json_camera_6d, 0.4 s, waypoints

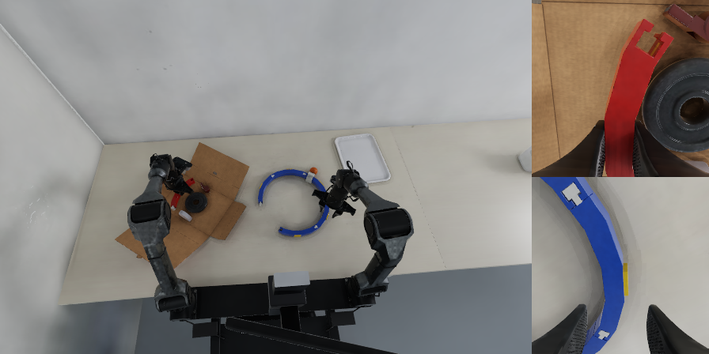R 244 135 1062, -10 60 80, 87 44 -22, 44. L -355 57 1125, 0 47 88, 87 43 -23, 18. Camera 1070, 0 -49 -87
{"right": {"position": [0.244, 0.135, 1.062], "rotation": [0.481, -0.670, 0.565, 0.871, 0.439, -0.220], "gripper": 0.044}, "left": {"position": [-0.355, 0.057, 1.125], "rotation": [0.488, -0.769, 0.413, 0.873, 0.432, -0.229], "gripper": 0.018}}

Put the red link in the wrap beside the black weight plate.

{"right": {"position": [0.247, 0.135, 1.063], "rotation": [0.471, -0.672, 0.572, 0.878, 0.418, -0.232], "gripper": 0.045}, "left": {"position": [-0.348, 0.075, 1.147], "rotation": [0.489, -0.768, 0.415, 0.872, 0.426, -0.239], "gripper": 0.000}}
